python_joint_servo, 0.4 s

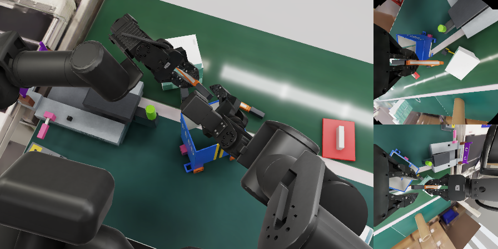R joints 10 -154 8 -143 -87 -18 -10, 431 -137 319, 58 47 -66, 81 -40 43, 43. L joints 109 158 113 -112 166 -50 77, 477 -76 280, 22 -45 -87, 82 -40 42, 16. Camera 51 -217 1200, 32 11 -94, 34 -94 0
right.servo_j([0.178, -2.683, 0.140, -2.495, -1.522, -0.309, -0.182])
right.gripper.move(0.043)
left.servo_j([1.898, 2.763, 1.980, -1.957, 2.890, -0.875, 1.338])
left.gripper.move(0.016)

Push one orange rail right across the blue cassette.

right.servo_j([0.242, -2.683, 0.103, -2.467, -1.526, -0.313, -0.207])
right.gripper.move(0.042)
left.gripper.move(0.000)
